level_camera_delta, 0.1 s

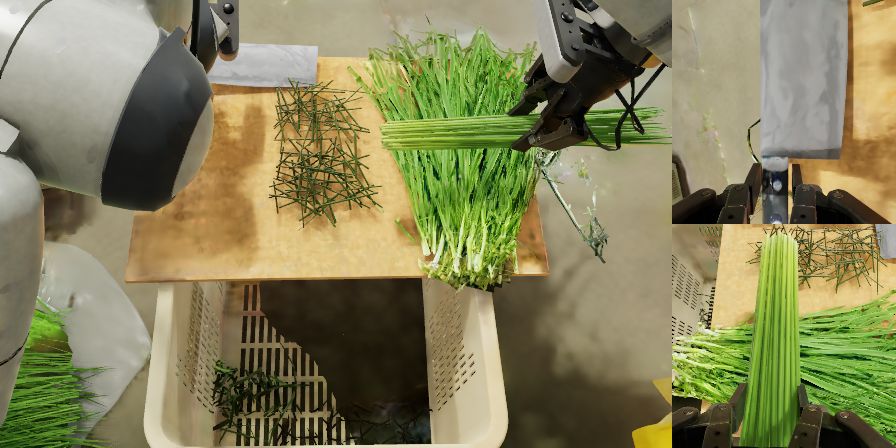R 248 699 509, -42 91 -1, -2 0 100, 45. L -215 810 742, -3 92 40, 2 40 -92, 29. Camera 863, 1 88 47, 100 -2 0

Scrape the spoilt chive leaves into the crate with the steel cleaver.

R500500500500500500460 L558494509500500499471
